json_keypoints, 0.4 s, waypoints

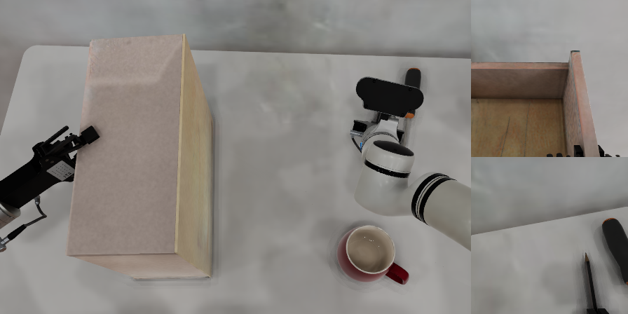R 526 -181 18, 55 -16 -82, -28 -96 0, 7. L 397 261 296, 60 -80 2, -1 1 100, 16. Camera 162 7 861, 34 9 -94, 2 -100 -9
{"right": {"points": [460.9, -161.7, 116.4, 530.1, -168.3, 17.6, 522.7, -193.8, 17.7]}, "left": {"points": [325.0, 356.9, 293.5, 396.4, 260.8, 313.6, 396.8, 260.3, 277.5]}}

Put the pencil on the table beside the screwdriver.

{"right": {"points": [461.5, -162.3, 119.2, 532.6, -161.6, 20.4, 521.2, -201.1, 20.5]}, "left": {"points": [322.3, 353.5, 292.0, 391.8, 255.8, 303.7, 391.8, 255.5, 283.7]}}
